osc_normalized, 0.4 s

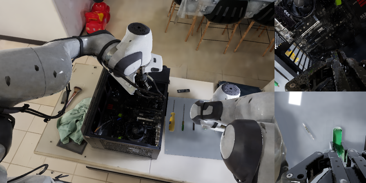R 493 -362 29, 0 -4 -100, 0 100 -4, 14. L 499 13 257, 1 0 -100, 61 79 0, 9. Camera 56 -62 966, 51 10 -85, 19 -98 0

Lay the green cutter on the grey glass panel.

[0.002, 0.005, -0.015, -0.004, 0.003, -0.001, 0.29, 0.000, 0.000, 0.000, 0.000, 0.000, 0.000, 1.00]
